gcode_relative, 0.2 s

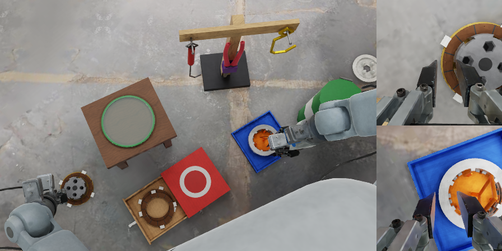R 204 -291 59, 6 34 -94, 99 -16 1, 27. L 357 371 37, 34 -2 -94, -21 -98 -5, 22. Camera 123 30 1200, 22 -10 -97, -40 -92 0

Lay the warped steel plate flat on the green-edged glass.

T1 G91 G1 X-0.7 Y-0.7 Z-9.1 A0.0 B0.0 C0.0 S26.5
T2 G91 G1 X0.0 Y0.0 Z0.0 A0.0 B0.0 C0.0 S21.6
